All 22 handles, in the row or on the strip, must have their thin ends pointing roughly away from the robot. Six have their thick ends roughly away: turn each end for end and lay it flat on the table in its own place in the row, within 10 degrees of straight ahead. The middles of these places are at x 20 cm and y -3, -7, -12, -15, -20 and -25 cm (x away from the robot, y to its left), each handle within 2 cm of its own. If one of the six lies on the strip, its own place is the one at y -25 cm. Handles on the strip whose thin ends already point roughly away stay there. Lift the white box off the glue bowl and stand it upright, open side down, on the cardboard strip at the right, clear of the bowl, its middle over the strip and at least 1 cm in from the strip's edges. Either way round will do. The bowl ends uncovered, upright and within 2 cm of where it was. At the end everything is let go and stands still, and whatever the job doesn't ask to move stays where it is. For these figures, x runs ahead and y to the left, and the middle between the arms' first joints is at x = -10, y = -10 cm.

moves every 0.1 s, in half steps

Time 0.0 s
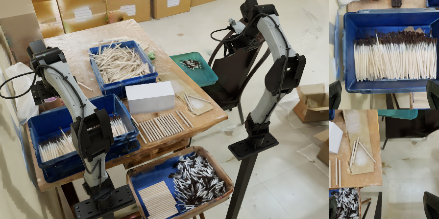C542 R575665519480589541590501543098 L406664444480588544591500542098

R489522508495490496460
R479546516492482493460
R468570526488478490460
R461582534490476489462
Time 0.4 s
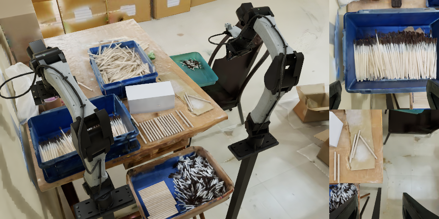C542 R573672519481592533587501549041 L406664444480588544591500542098

R458580540495476491471
R470550534502484495489
R469548536504484495500
R466552538504482495500
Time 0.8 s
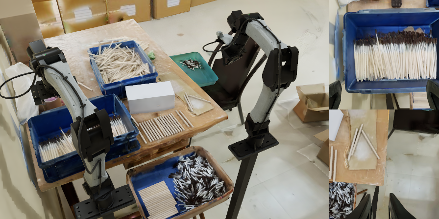C542 R568682523481594528583500556021 L406664444480588544591500542098

R460572539501480493500
R469556532499484494500
R470556534501484493500
R467556536502484495500
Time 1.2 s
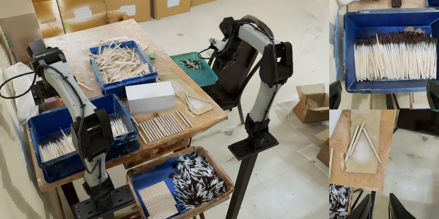C542 R564691527482595524578499563021 L406664444480588544591500542098

R461574537500480491500
R469560528499484494500
R470560529499484494500
R468558533501482493500
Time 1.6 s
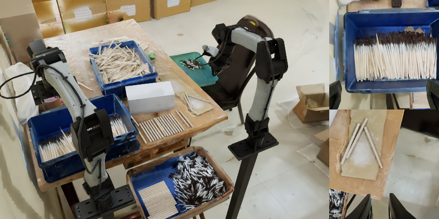C542 R560701531484597520573498569021 L406664444480588544591500542098

R460574535500480491500
R468560526498484492500
R470562525499484494500
R469560528501484493500
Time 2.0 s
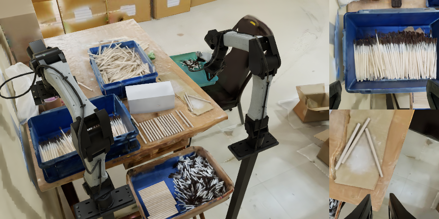C542 R555711535487598517567496574021 L406664444480588544591500542098

R462576531500480491500
R469562523498484492500
R470560525500482491500
R468556530502480490500
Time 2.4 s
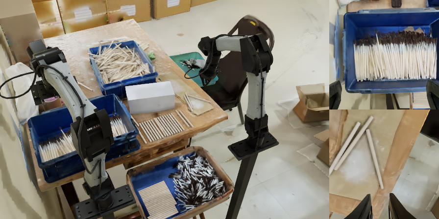C542 R551721537490599513561496579021 L406664444480588544591500542098

R463558533502480490500
R463558533499476489500
R470548529501476488500
R477530526503478492500
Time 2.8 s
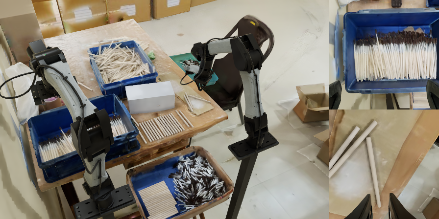C542 R547731541495599510552494585021 L406664444480588544591500542098

R485526515501484493500
R491526505497490495500
R494526501495494496500
R496526500495496496500
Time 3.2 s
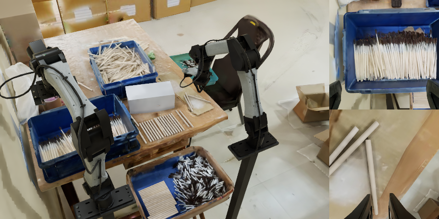C542 R546734542497600508549494587021 L406664444480588544591500542098

R496522500495496496500
R496520500495496496500
R495522498495498496500
R495522496495498496500
